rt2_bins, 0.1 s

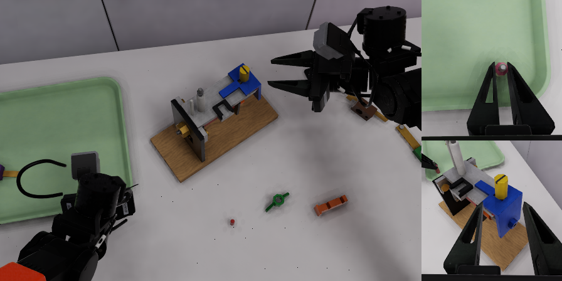R 452 -117 180, 30 92 -24, 95 -32 -4, 39. L 340 209 33, 70 1 -72, -1 -100 -2, 11. Camera 71 47 912, 36 -5 -93, -14 -99 0

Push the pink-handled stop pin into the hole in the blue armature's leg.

0 126 129 129 129 132 128 160 128 127 136 127 126 127 255
